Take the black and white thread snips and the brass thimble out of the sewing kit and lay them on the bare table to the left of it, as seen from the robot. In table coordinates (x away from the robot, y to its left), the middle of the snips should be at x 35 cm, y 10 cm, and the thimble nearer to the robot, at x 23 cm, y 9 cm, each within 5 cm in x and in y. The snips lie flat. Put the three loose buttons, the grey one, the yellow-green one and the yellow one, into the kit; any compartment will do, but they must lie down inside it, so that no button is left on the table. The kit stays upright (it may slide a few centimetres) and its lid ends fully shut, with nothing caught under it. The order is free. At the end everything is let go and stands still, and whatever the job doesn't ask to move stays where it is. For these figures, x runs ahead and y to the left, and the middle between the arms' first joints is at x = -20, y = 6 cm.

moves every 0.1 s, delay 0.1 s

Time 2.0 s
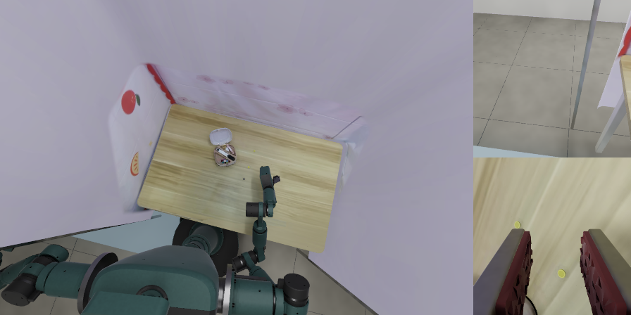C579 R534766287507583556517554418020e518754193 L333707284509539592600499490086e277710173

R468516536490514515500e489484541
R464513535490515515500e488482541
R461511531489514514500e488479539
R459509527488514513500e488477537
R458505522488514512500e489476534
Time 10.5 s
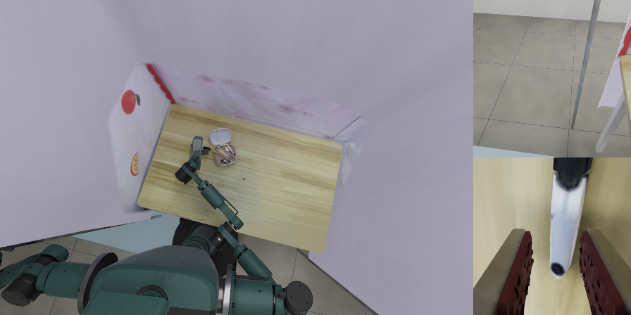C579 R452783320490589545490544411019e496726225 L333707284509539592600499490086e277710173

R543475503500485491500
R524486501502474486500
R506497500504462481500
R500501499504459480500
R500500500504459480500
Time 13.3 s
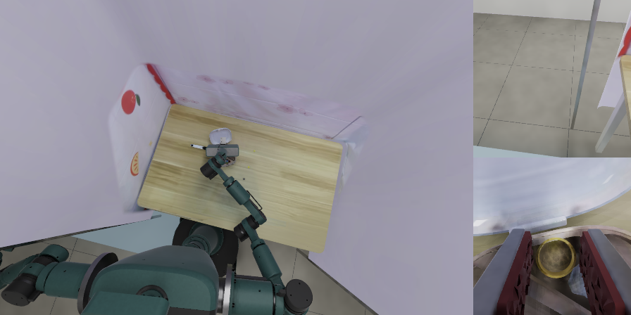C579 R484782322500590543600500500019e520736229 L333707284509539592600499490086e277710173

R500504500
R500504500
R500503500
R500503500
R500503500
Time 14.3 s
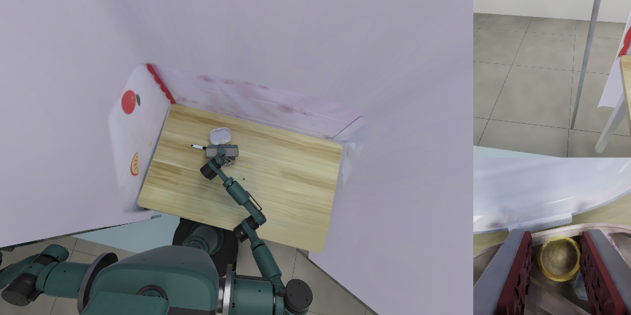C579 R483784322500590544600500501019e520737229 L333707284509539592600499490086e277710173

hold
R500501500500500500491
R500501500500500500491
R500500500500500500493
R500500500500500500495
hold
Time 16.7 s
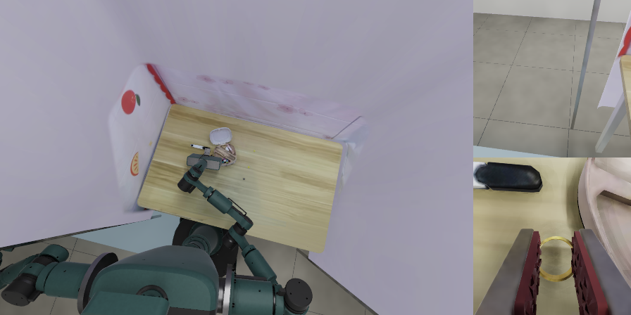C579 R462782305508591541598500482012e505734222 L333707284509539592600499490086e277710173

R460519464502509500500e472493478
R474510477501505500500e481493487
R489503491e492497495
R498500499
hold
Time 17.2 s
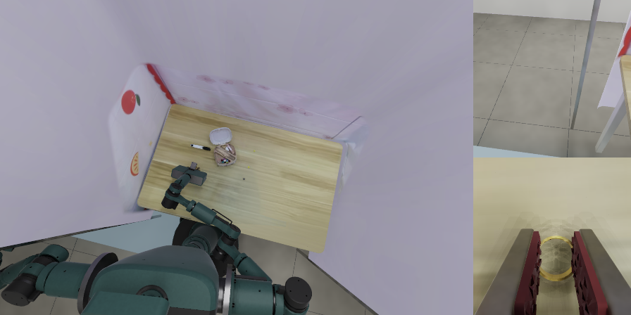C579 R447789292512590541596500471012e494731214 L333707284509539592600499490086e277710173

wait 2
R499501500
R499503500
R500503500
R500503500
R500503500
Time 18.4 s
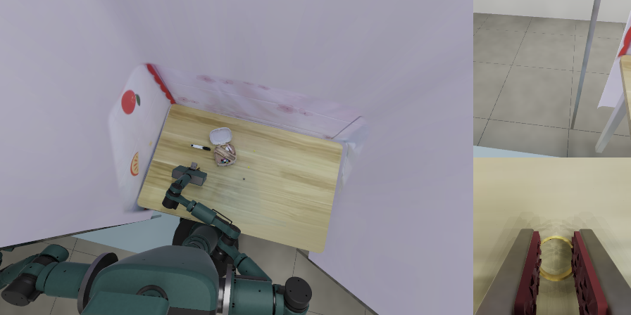C579 R447791292512590541596500471012e494731214 L333707284509539592600499490086e277710173

R500503500
R500503500
R500500500
R500500500
hold
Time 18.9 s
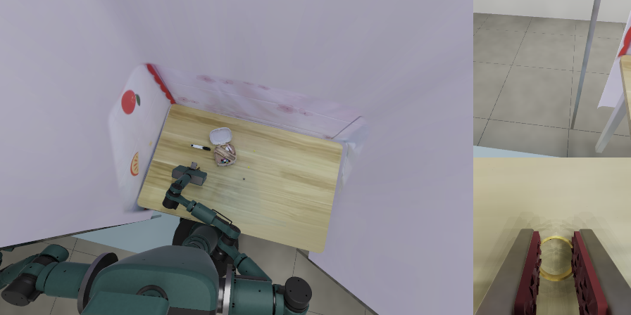C579 R447791293512590542596500472012e494731214 L333707284509539592600499490086e277710173

R500500500
R500499499
R500498499
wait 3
R500500501500500500514
R500500501500500500511
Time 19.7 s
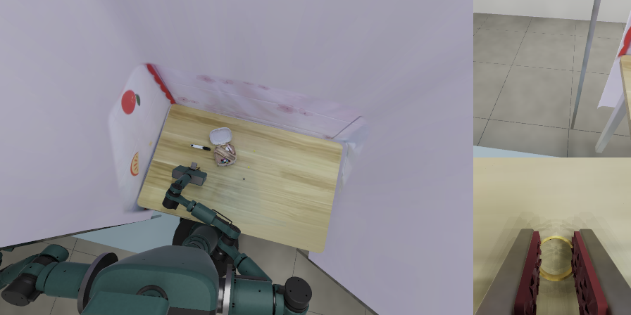C579 R447791293512590542596500471016e494731214 L333707284509539592600499490086e277710173

hold
hold
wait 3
R500493500
R500487500
R514482497498495500500
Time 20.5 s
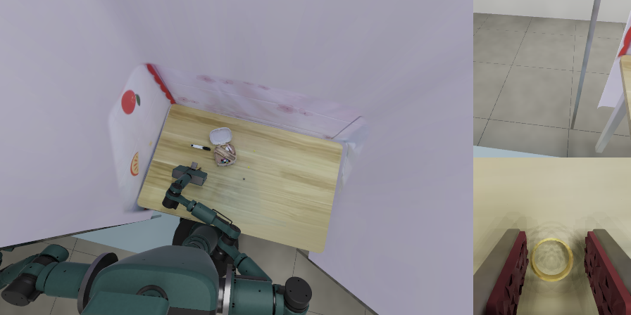C579 R448790293513590542596500471023e495732214 L333707284509539592600499490086e277710173

R529479493495491500500
R535479493495491500500
R537480493495491499500
R519487496497495501500
R503497499
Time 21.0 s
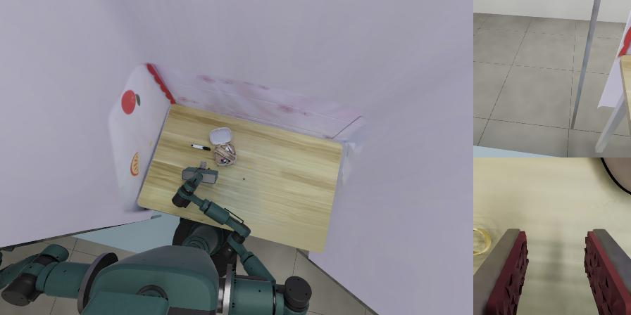C579 R462779290507593536599498486023e504739215 L333707284509539592600499490086e277710173

hold
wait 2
R506503500499499499500e505502501
R520512499496495499500e518507504
R538520498492491499500e535514507
R553523495490487499500e549516508
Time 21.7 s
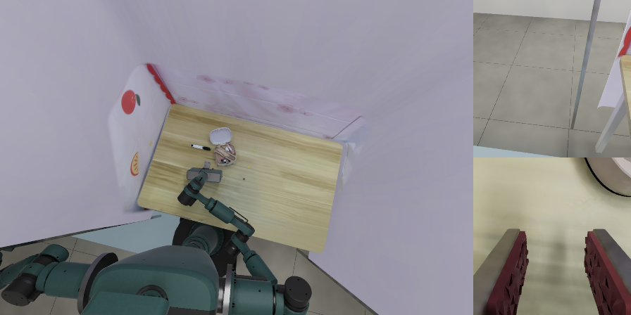C579 R468782289505595532600497492023e511741216 L333707284509539592600499490086e277710173

R563522491489484499500e559516506
R567518487489483500500e564513503
R564512484491483500500e564509500
R557507482493484500500e558505497
R545502485494487500500e545501496
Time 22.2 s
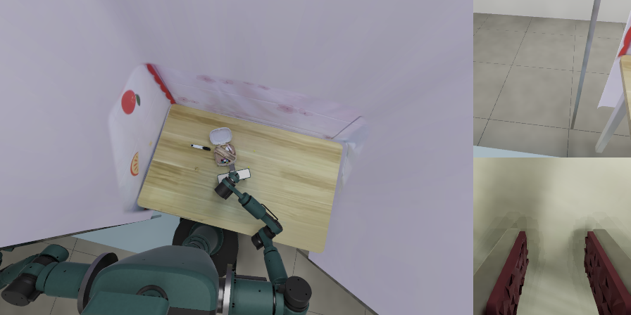C579 R500791282498599514597498525023e540748218 L333707284509539592600499490086e277710173

R527500490497492500500e527500497
R510500496e511500498
R503501500
R500500500
hold
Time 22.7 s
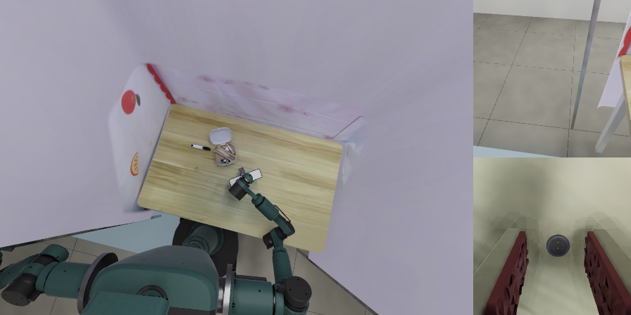C579 R510791278497599510594499534023e552748217 L333707284509539592600499490086e277710173

hold
R500502500500500500508
R501503500500500500508
R501503500e511495505
R500503500e514494506
R501503500
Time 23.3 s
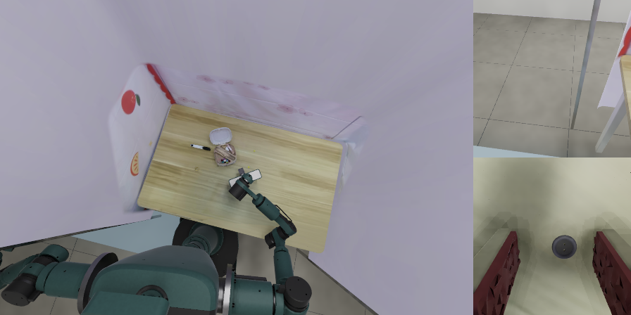C579 R510792278497599510594500535031e554747217 L333707284509539592600499490086e277710173

R501503500
R501503499
R501503499e510495504
R500503500e512494506
hold
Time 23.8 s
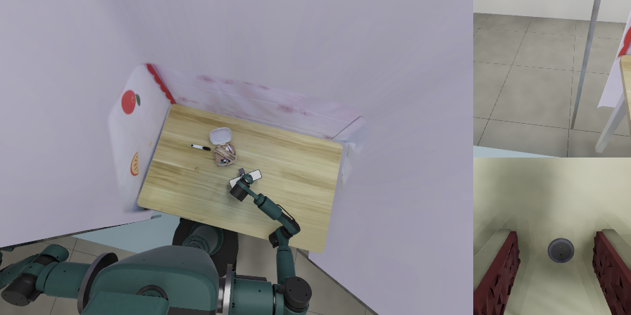C579 R510793278497599510594500535031e557746218 L333707284509539592600499490086e277710173

hold
hold
hold
R500500500500500500491
R500500500500500500491
R500501500500501500483
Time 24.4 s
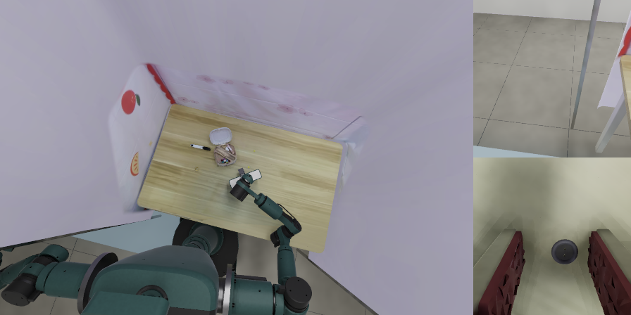C579 R509793278496599510593500536026e558745219 L333707284509539592600499490086e277710173

R500501500500501500483
R500500500500500500492
hold
hold
hold
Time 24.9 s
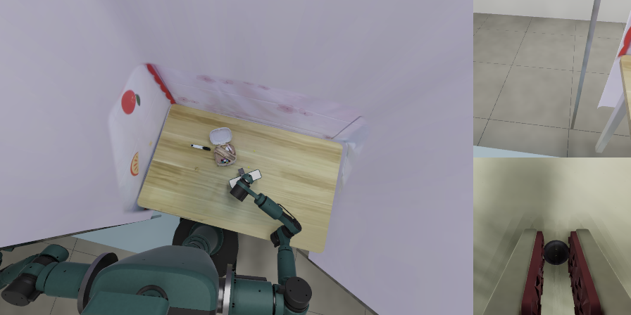C579 R509793278496599510594500535010e558745220 L333707284509539592600499490086e277710173

R489491509503500501500
R478483518506500502500
R474480521507500503500
R473479520507500503500
R474479520507500503500
R474479521507500503500e490489516
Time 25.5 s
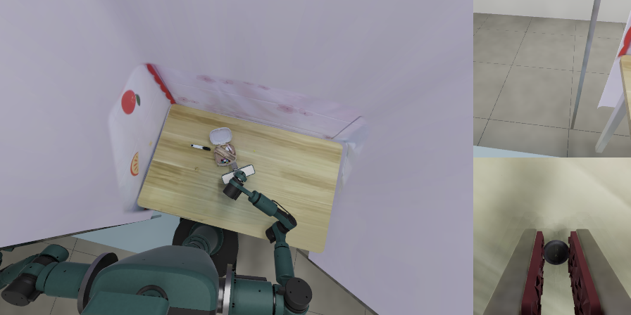C579 R498785287492598520594500535010e552743224 L333707284509539592600499490086e277710173

R486488512504500501500e496492511
R497497503
hold
hold
hold
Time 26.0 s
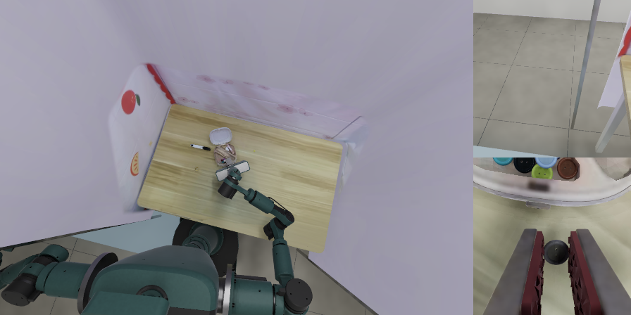C579 R493780292490596526594500535010e549740228 L333707284509539592600499490086e277710173

R489502509503501502500e494500501
R465504529509501504500e481497505
R449503541514500505500e471494508
R458501532511499504500e477495506
R481499513505499502500e489498502
R496499502
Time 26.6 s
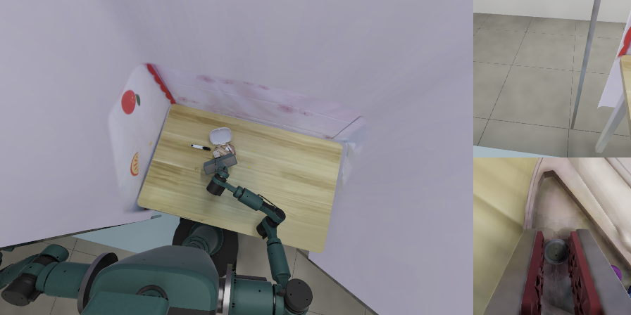C579 R476782305484590540594501535010e540738231 L333707284509539592600499490086e277710173

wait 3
R500501500
R501503500
R501503501
R501503501
R500503501
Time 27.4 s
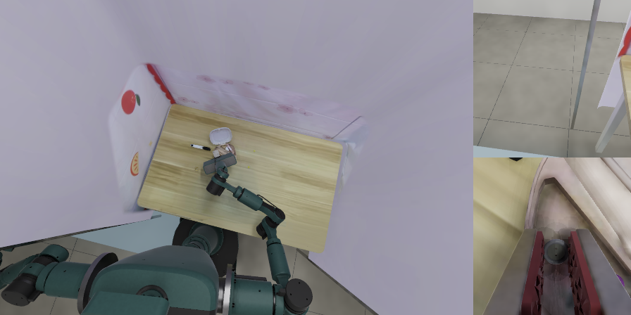C579 R476782306484590541594500535010e540739230 L333707284509539592600499490086e277710173

R500503501
R500502500
R500503500
R500502500
R500502500
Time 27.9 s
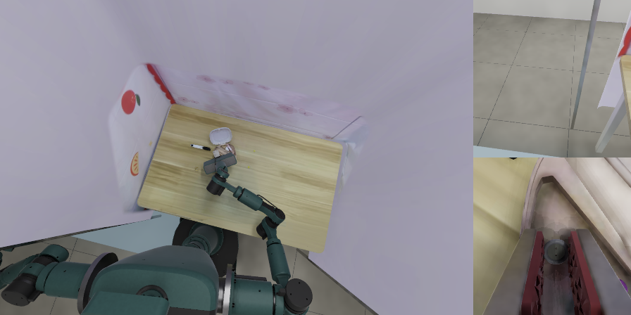C579 R476784306484590541594501535010e540739230 L333707284509539592600499490086e277710173

R500503500
R500503500
R500503500
R500503500
R500502500
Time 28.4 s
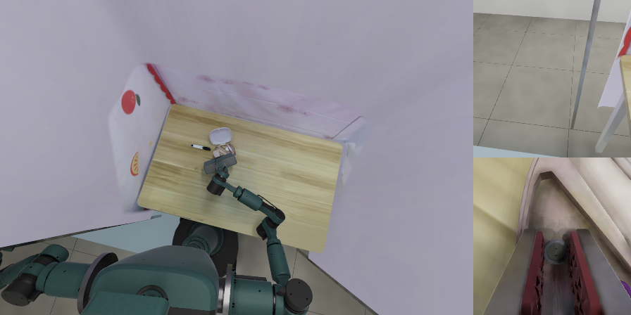C579 R476785306484590541594501535010e540739230 L333707284509539592600499490086e277710173

R500502500
R500503500
R500502500
R500500500
hold
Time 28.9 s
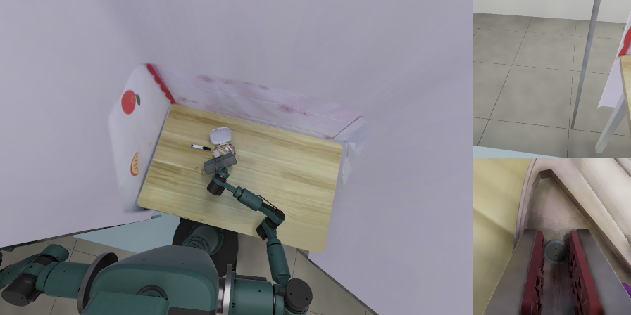C579 R476785307484590542594500535010e540739229 L333707284509539592600499490086e277710173

hold
hold
R500500500500500500505
R500500500500500500505
hold
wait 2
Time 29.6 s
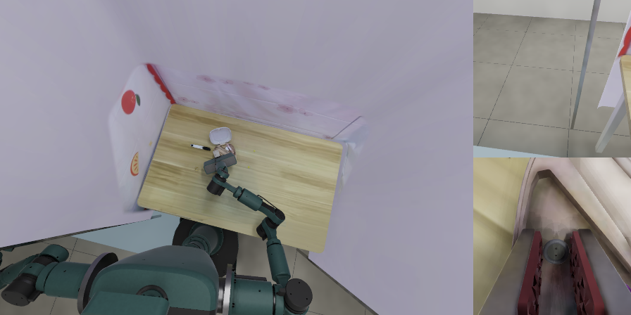C579 R476785307484590542594500535011e540739230 L333707284509539592600499490086e277710173

hold
R500494500
R500487500
R518480495496500499500
R535475489492500497500
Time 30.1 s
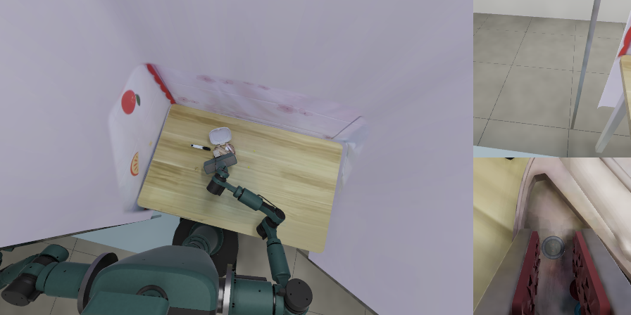C579 R477782305485591540594501535013e541738231 L333707284509539592600499490086e277710173

R541474488491500496500
R542474489491500496500
R523485494495500498500
R505496499
hold
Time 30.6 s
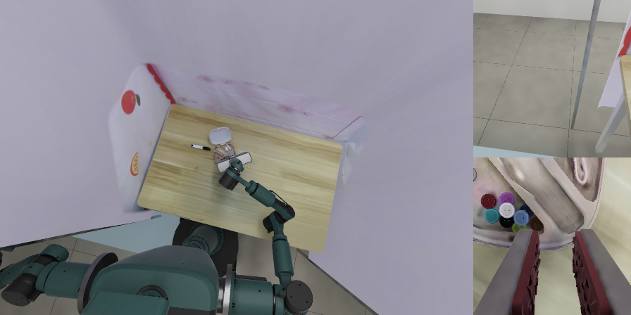C579 R494771301490595528594500534013e550734234 L333707284509539592600499490086e277710173

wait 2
R522521495495500497500e514501497
R565559482484500493500e542502489
R575563476482501493500e547501486
R541530487492502497500e525500492
R508505498
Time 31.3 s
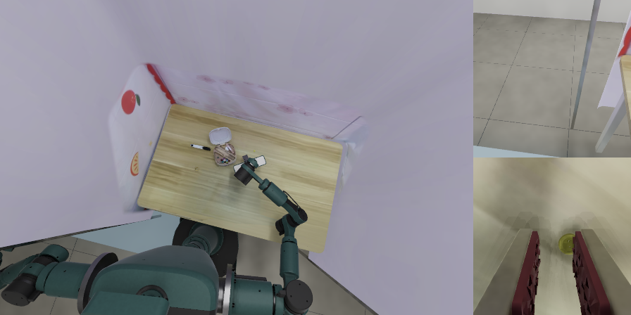C579 R516790294497599510594499534013e562735231 L333707284509539592600499490086e277710173

hold
hold
hold
R500501500500500500518
R500503501500500500518
R500503501500500500505
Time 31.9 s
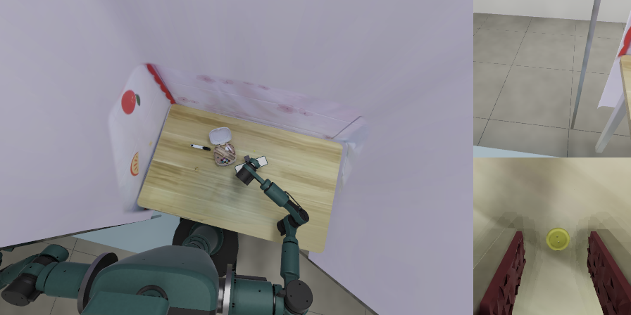C579 R517791294497599510594499534029e564735231 L333707284509539592600499490086e277710173

R500503501e506494504
R500503500e508492504
R501503500
R501503501
R500503501
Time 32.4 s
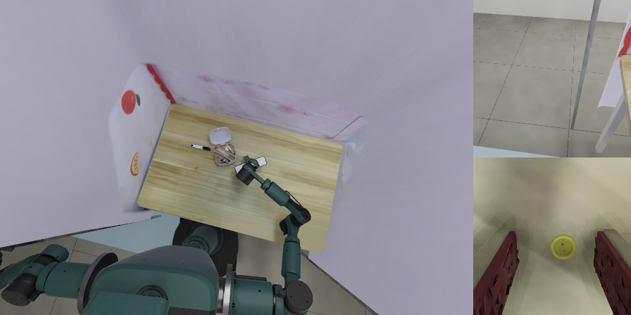C579 R516793294497599510594500535032e565733232 L333707284509539592600499490086e277710173

R500503501
R500502501e504495503
Re504495503
hold
hold
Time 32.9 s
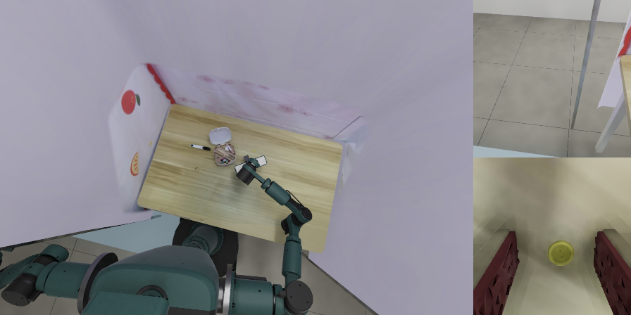C579 R516793294497599510594500535032e566732232 L333707284509539592600499490086e277710173

hold
R500500500500500500491
R500500500500500500491
R500501500500500500482
R500501500500500500484
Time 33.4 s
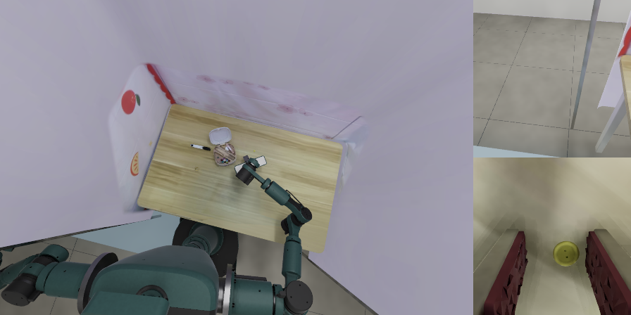C579 R516793294496599510594500535020e566732232 L333707284509539592600499490086e277710173

R500500500500500500492
hold
hold
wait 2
R486487501504500501500
R471474503508500503500
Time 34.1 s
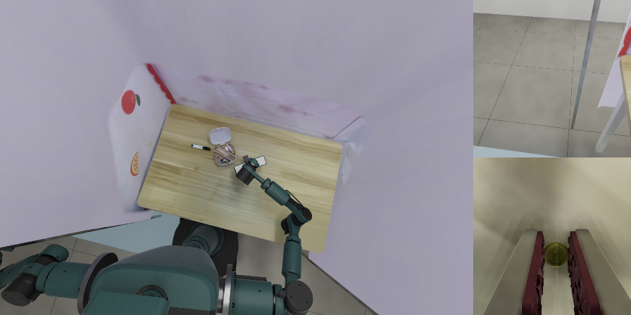C579 R515793294496599511594500535009e565732233 L333707284509539592600499490086e277710173

R466470504509499504500
R466470504509499504500
R481483502505500502500
R496496500
hold
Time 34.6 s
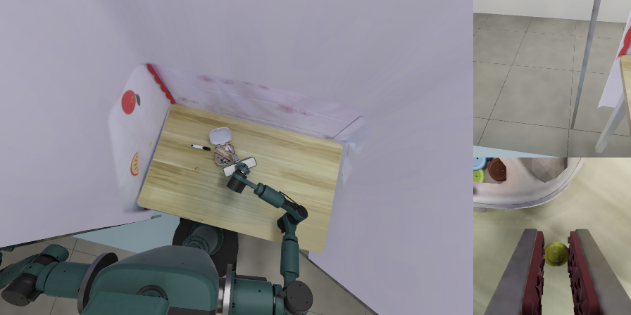C579 R501781296491597523593501536009e561732234 L333707284509539592600499490086e277710173

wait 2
R486502507503500501500e492501501
R456504520511501504500e474504503
R434503527516500506500e462505503
R443500519513498505500e468503502
R475498507505499502500e485501501
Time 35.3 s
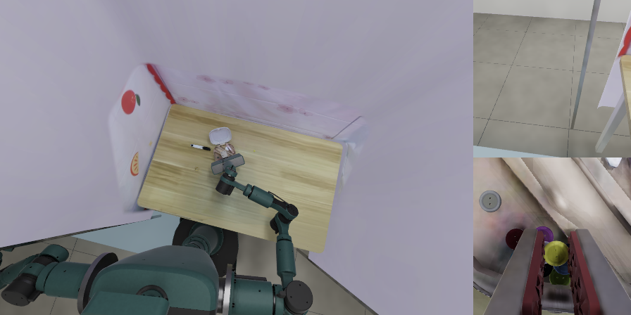C579 R482782304485591539594500535009e552733235 L333707284509539592600499490086e277710173

R496500501
hold
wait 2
R500501500
R500502500
R500503501
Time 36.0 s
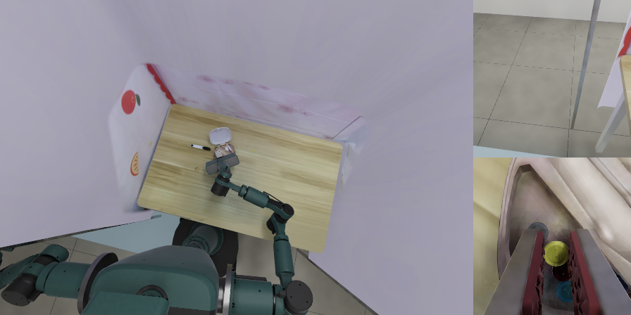C579 R479782305485590541594500535009e549733235 L333707284509539592600499490086e277710173

R500504501
R500504500
R501502500
R500502500
R500503500
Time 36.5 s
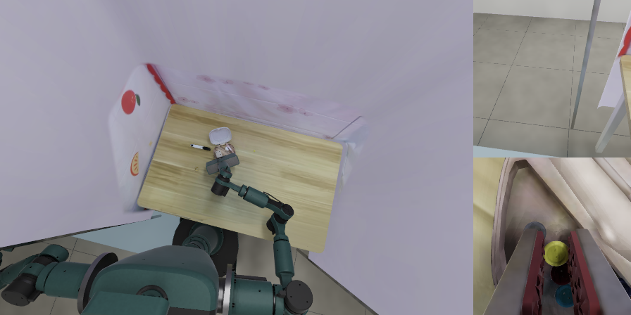C579 R479783305485590540594500535009e549734235 L333707284509539592600499490086e277710173

R500502500
R500502500
R500503500
R500503500
R500503500
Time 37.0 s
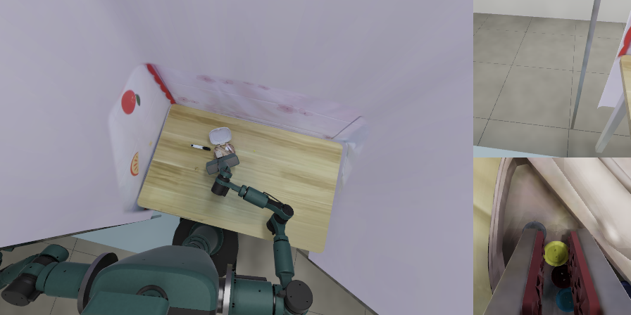C579 R479784305485590540594501535009e549734235 L333707284509539592600499490086e277710173

R500503500
R500502500
R500502500
R500503500
R500502500
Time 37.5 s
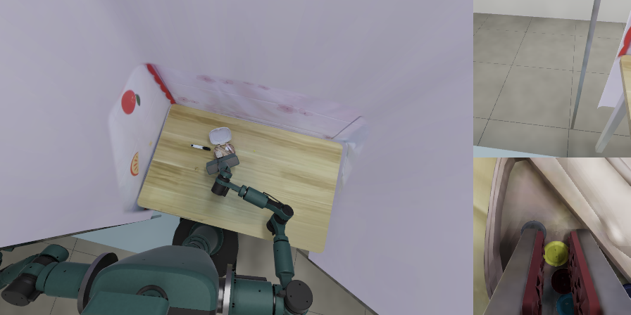C579 R479785306484590541594501535009e549734234 L333707284509539592600499490086e277710173

R500500500
hold
R500500499
R500498499
hold
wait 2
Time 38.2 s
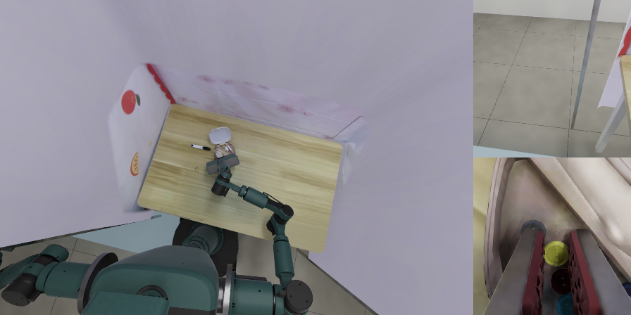C579 R479785306485590541594500535009e549734234 L333707284509539592600499490086e277710173

hold
R500500500500500500506
R500500500500500500506
hold
hold
hold
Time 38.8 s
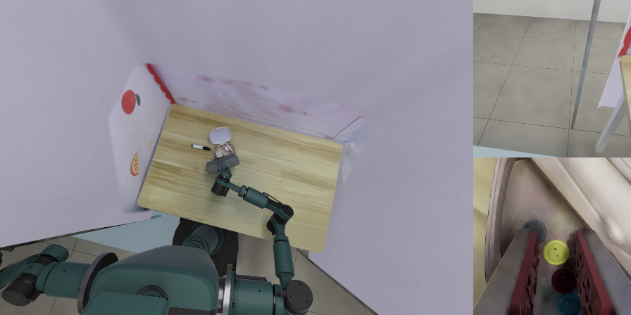C579 R479785306485590541594500535014e549734234 L333707284509539592600499490086e277710173

hold
R500494500
R500487500
R515482505497502499500
R530479509494505499500
R534478510493506499500
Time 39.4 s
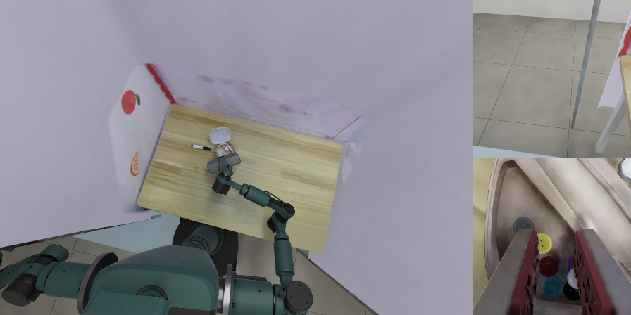C579 R483780306486592538595501533014e550732236 L333707284509539592600499490086e277710173

R535479509493505498500
R519487505496503499500
R504496502
hold
hold
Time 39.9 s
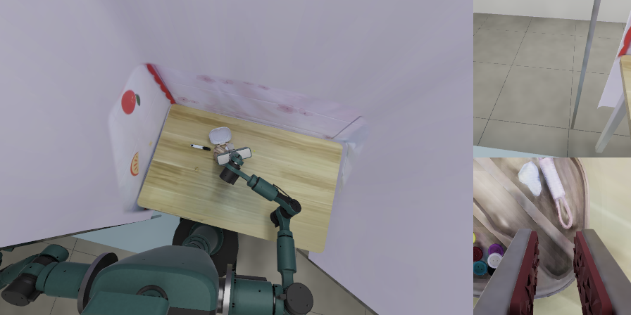C579 R494773310490594531596501526014e554726240 L333707284509539592600499490086e277710173

hold
R506505503499501499500e500499500
R523516510495503497500e501497502
R541528516490506496500e502494504
R554533517488509497500e503493505
R557532513488510498500e504493504
